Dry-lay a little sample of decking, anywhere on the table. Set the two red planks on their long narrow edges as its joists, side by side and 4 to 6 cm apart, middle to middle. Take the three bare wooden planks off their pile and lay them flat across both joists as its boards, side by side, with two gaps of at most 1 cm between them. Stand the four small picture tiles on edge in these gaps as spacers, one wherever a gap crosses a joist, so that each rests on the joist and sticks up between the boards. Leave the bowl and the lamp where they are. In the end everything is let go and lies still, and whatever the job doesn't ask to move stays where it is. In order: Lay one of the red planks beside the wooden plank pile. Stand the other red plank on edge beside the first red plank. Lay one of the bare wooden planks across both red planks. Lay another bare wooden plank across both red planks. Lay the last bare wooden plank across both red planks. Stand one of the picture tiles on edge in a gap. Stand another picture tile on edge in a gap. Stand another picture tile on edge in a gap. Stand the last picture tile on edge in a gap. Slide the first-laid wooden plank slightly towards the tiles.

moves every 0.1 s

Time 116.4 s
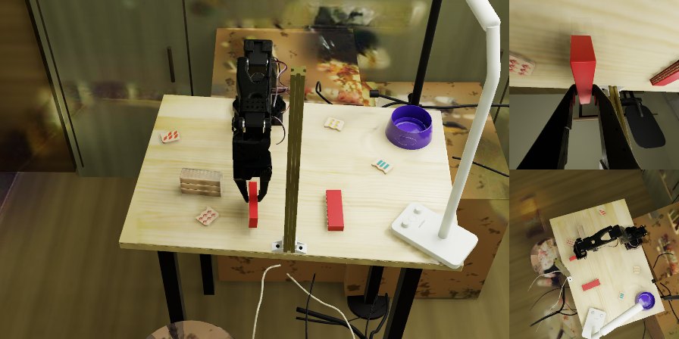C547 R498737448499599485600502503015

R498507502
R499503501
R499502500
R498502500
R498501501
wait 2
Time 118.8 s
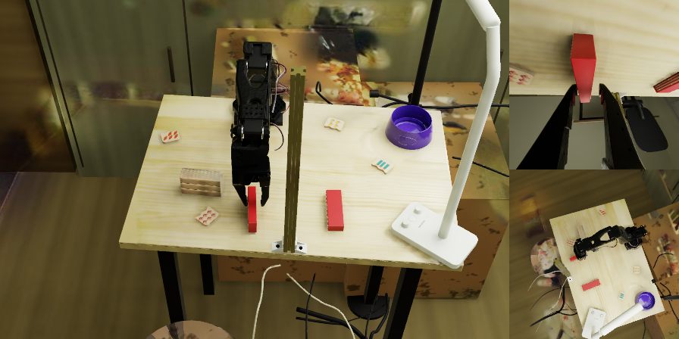C547 R498740449499599488600502502022

R498485499
R511487499500502499500
R523490498502505498500
R536493500502502498517
R543496503502498499517
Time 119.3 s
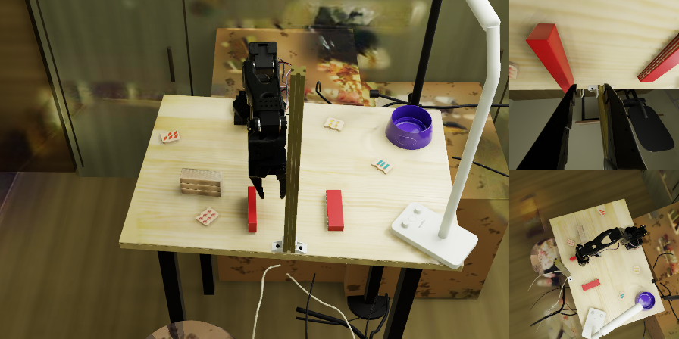C547 R508735449500600490600500498031

R547498508504496499512
R548499511504497500500
R545502514503497500500
R540503515503497500500
R528504511502501501500
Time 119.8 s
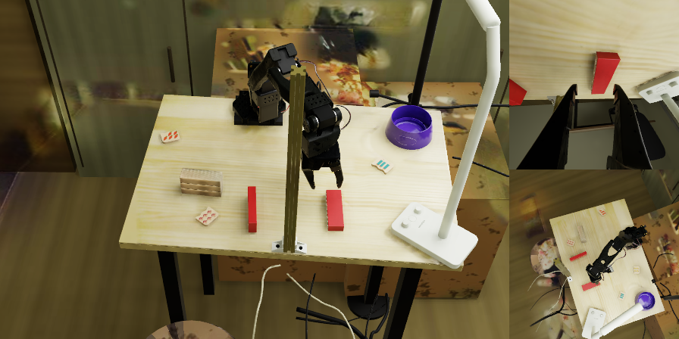C547 R528736455501600497600499501038

R520506508501503500500
R509509505501502501500
R502510505503500502500
R499507503
R500502501
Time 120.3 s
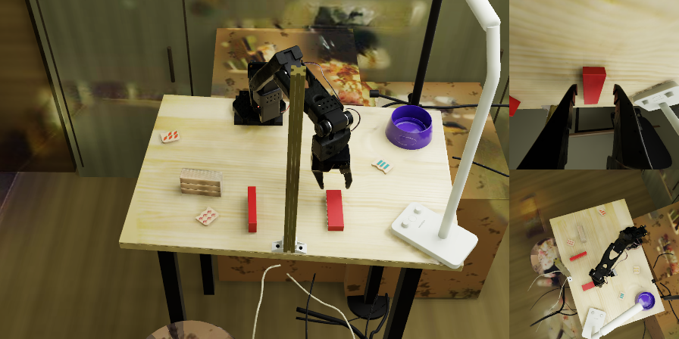C547 R533739458499600501600501498038

hold
hold
R500502497499500499500
R499504494498501499500
R498509497500501500500
R498513501
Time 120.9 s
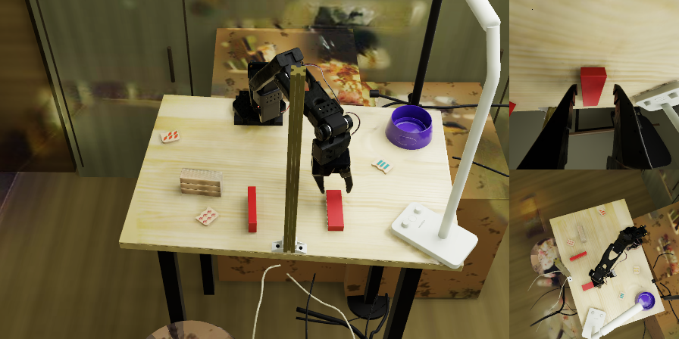C547 R533742457500600499600500498038

R498512502
R499509501
R503503500500500500493
R506500500500500500493
R505499500500500500485
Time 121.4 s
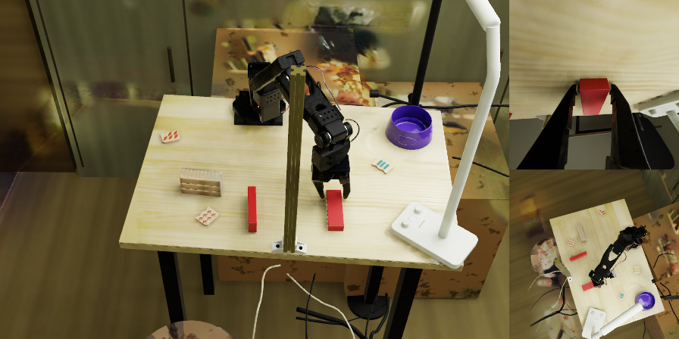C547 R533745457500600499600500497032

R503499500500500500485
R501499500500500500485
R501499500500500500485
R501499500500500500493
R501499500500500500493
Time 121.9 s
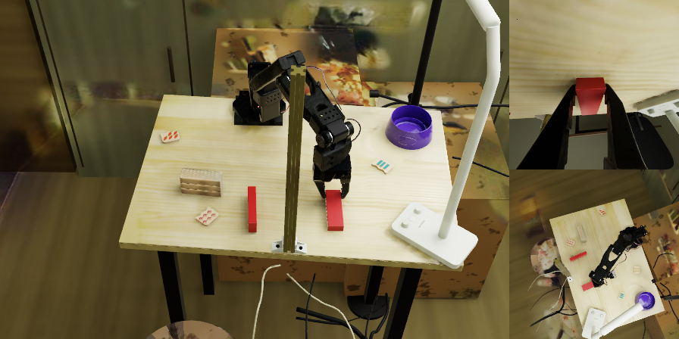C547 R534745457500600500600500497027

R501496499499500500493
R501493499
R502490499
R501488499
R499488498495504497490
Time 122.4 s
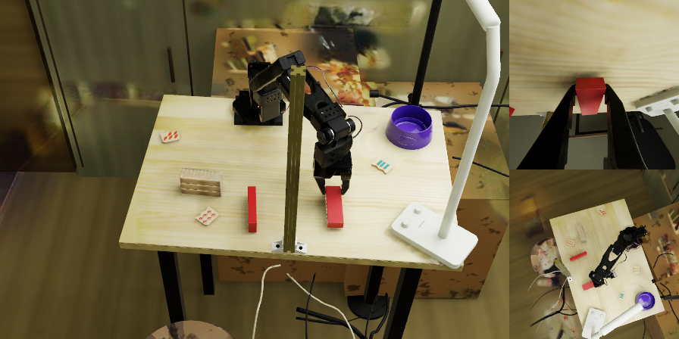C547 R534742457499600500600501496027

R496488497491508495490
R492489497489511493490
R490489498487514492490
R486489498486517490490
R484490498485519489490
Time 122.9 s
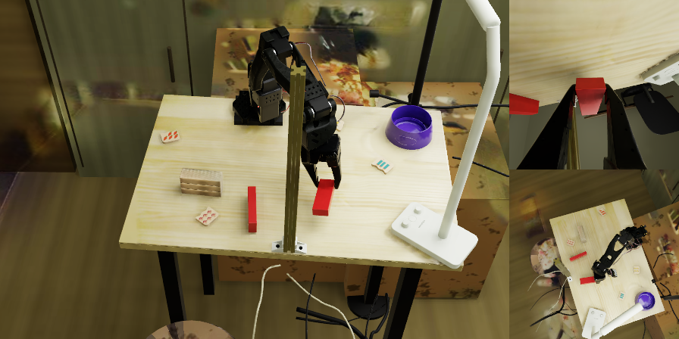C547 R530738457510598481597486478027

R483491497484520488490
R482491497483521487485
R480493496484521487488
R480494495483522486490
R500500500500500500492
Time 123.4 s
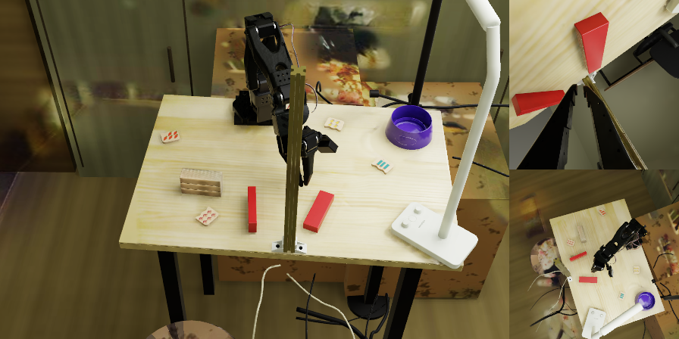C547 R522734454518584449576455453004

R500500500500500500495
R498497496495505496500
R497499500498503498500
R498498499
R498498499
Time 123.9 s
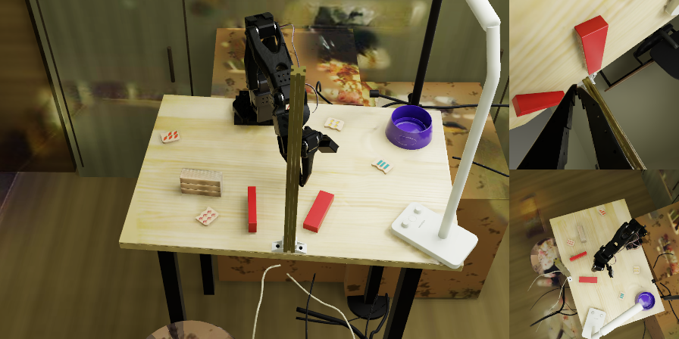C547 R522734454519584449575454453000

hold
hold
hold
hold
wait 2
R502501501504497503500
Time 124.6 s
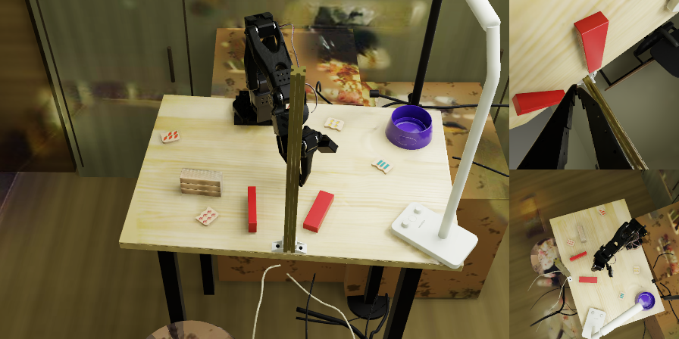C547 R522734454519583448575454452000

R505502503508494505500
R508501502513493507540
R510501503517492508540
R513501502518490509531
R514504502520489510512
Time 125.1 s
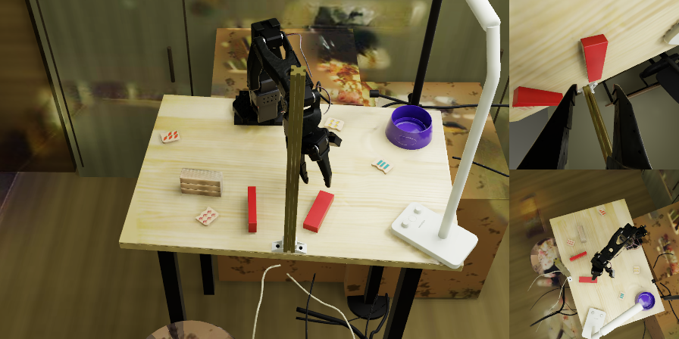C547 R525734455511596474585477452037

R513506502519490509500
R512508502516491508500
R508509502512493506500
R505510502509495505500
R502511502506497503500
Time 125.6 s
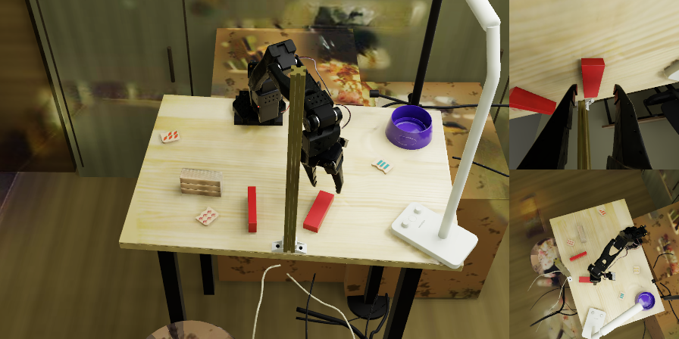C547 R529738456501600497591498458038

R502512503503498502500
R501507502
R501504502
R501503502
R501502502
R501502502
R501503502
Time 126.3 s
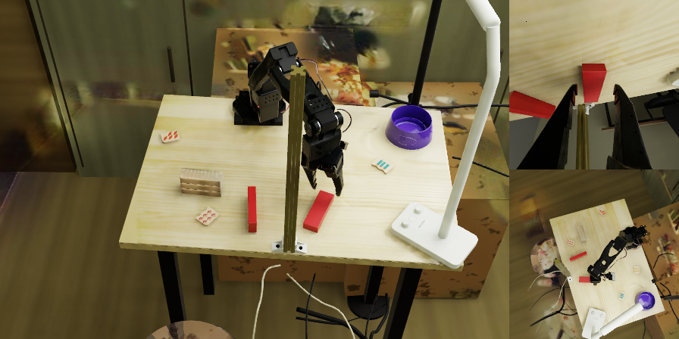C547 R529739456500600498591499458038

R501502502
hold
hold
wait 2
R498502498500501500500
R496504496500504500500
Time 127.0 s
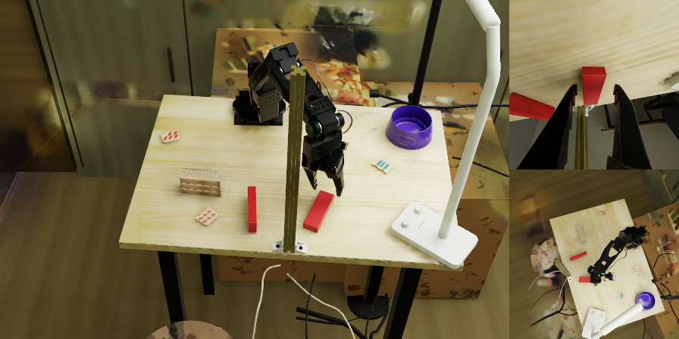C547 R529740456500600499591500459038

R497507497500503500500
R498509498
R498509499
R498509500
R501504499500502500493
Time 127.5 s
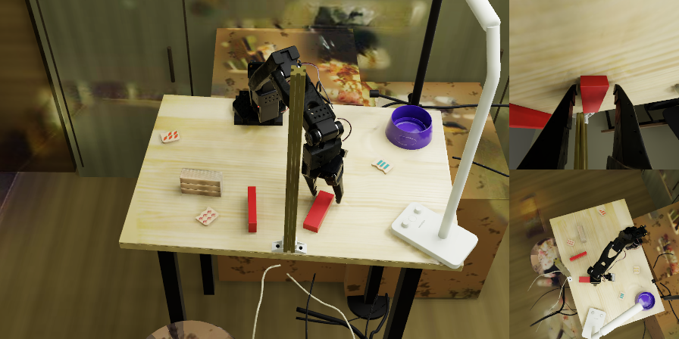C547 R529745456500600499591500459038

R505500498500501500493
R504498497499500500485
R502498498499501499485
R500499499500501500485
R500499500500501500485
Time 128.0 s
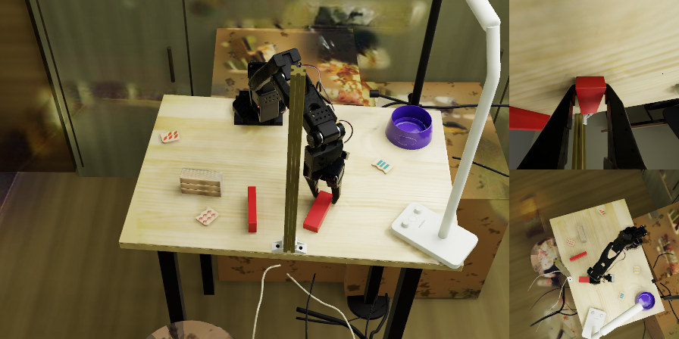C547 R530745455500600499591499459027

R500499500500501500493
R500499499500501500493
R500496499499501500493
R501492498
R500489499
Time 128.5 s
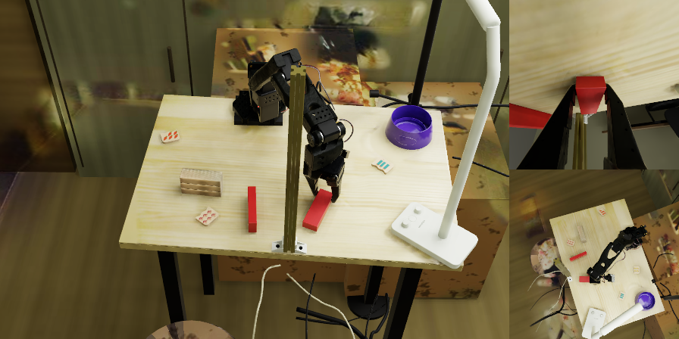C547 R530744456499600500591501458027

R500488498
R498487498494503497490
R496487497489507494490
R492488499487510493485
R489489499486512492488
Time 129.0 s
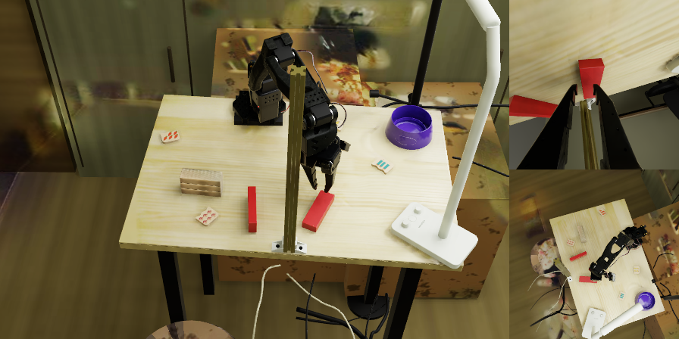C547 R528738455507599485586487451014

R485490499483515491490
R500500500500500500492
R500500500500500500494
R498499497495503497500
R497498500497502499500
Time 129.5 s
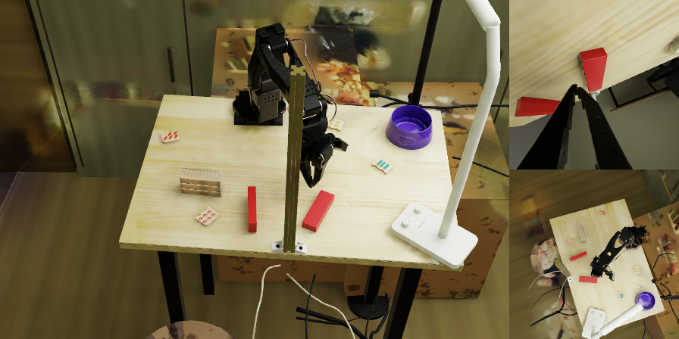C547 R527737455510597477581478446000

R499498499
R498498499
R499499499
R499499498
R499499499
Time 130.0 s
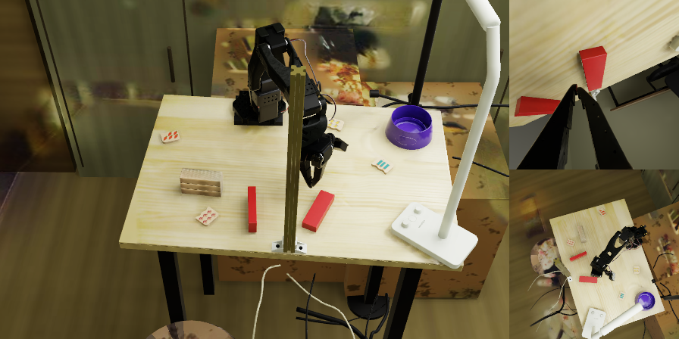C547 R526737455511596476581478446000

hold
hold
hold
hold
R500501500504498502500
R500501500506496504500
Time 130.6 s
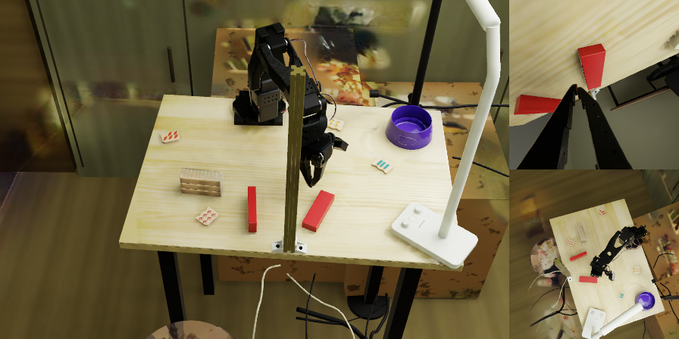C547 R526736455510597477581479446000

R502502498509494505540
R503501497510492506540
R504501496509492505531
R504502496510492505512
R503504498508494504500
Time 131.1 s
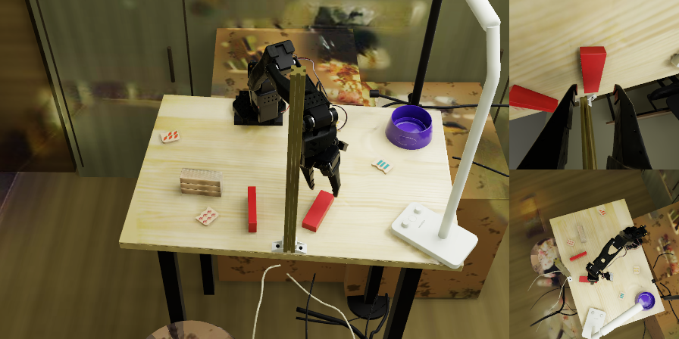C547 R527737453502600493588495453038

R502504499506496503500
R501508501505497502500
R501512501503498501500
R500508502
R500504502
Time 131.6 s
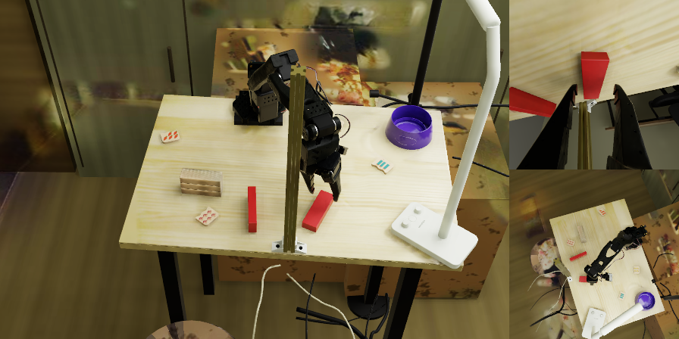C547 R527739453500600499589499454038

R501503502
R501502501
R500502501
hold
hold
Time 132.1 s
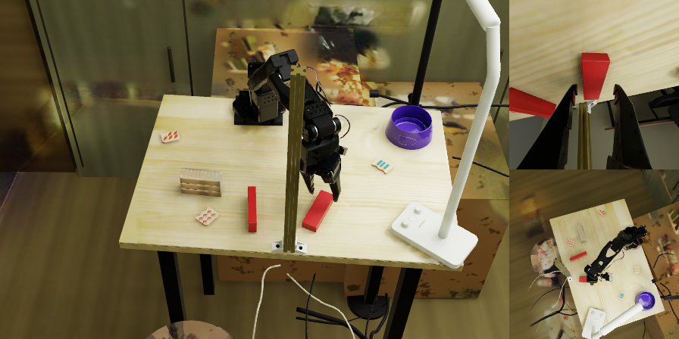C547 R527739453500600499589500455038

hold
hold
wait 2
R500503500500501500500
R499506499501503500500
R499510500
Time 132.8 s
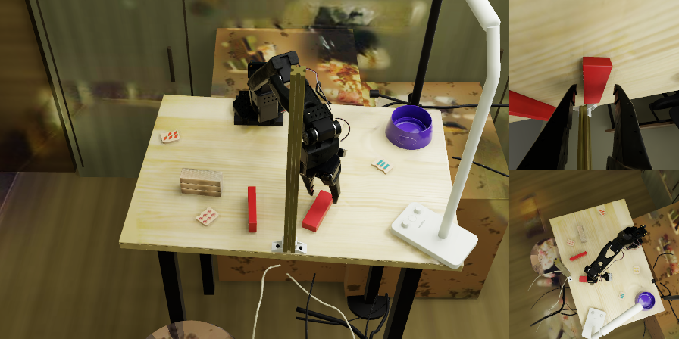C547 R527741453499600500589501455038

R499511500
R499510500
R499509501
R502505499500501500492
R506500498500500500492
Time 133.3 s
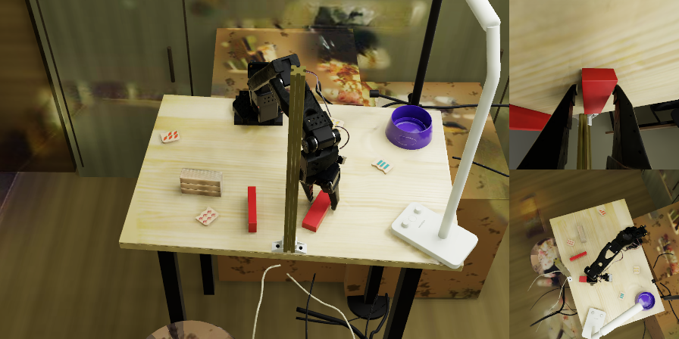C547 R528745453499600500589501455035

R505499499500500500483
R502499499500501500483
R500500500500501500483
R500499500500501500483
R500500500500501500491
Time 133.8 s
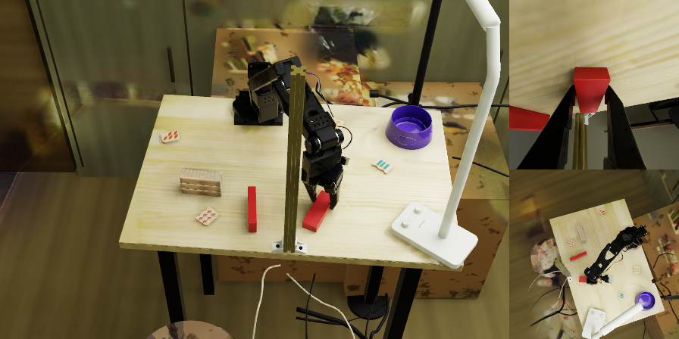C547 R529745452500600499589500455027

R500499500500500500491
R500499500500500500491
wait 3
R500497500
R500494500
R500495500
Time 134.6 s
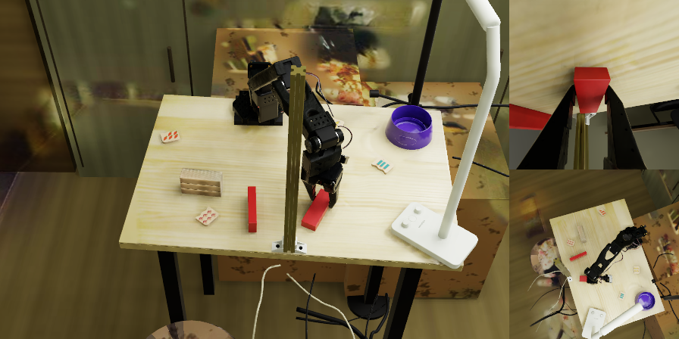C547 R528745453499600501589502455027

R501495499
R501496499
R501497498
R501498498
R501498498
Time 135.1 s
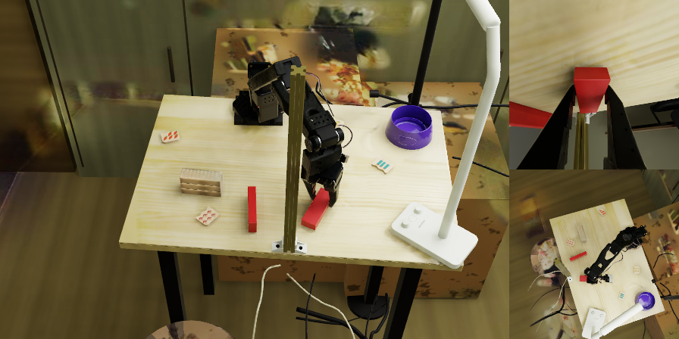C547 R528744453499600501589502455027

R501498499
R500498499
R500498499
hold
hold
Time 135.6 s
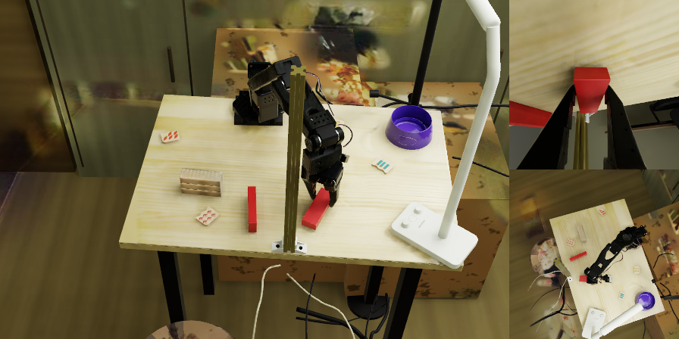C547 R529744453499600501589501455027

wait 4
R500496500499501500490
R501492500
R498490499495504498490
R496491498492507496490
R492491498488510494490
